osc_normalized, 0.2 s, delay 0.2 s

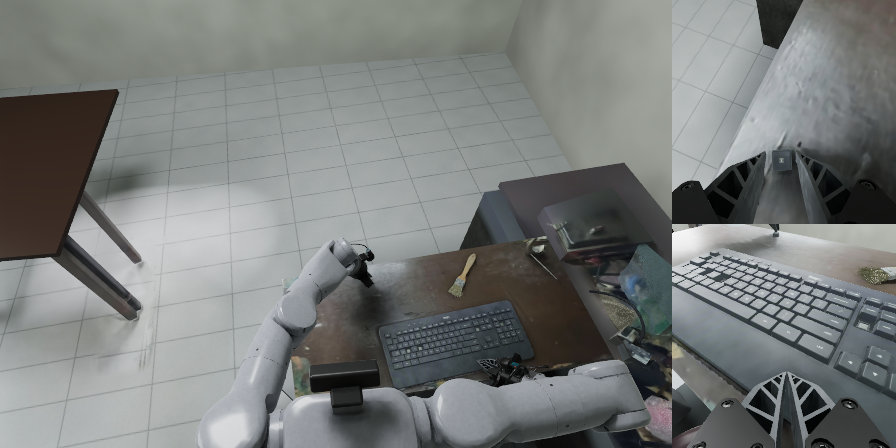R 214 -424 22, 61 50 -61, 63 -78 0, 0. L 540 -112 20, 20 -38 -91, -88 -47 1, 25. Camera -94 11 1266, 57 -3 -82, -8 -100 -3

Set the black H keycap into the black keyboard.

[0.000, 0.000, 0.000, 0.000, 0.000, 0.000, 1.00, 0.000, -0.003, 0.003, 0.000, 0.000, 0.000, 1.00]
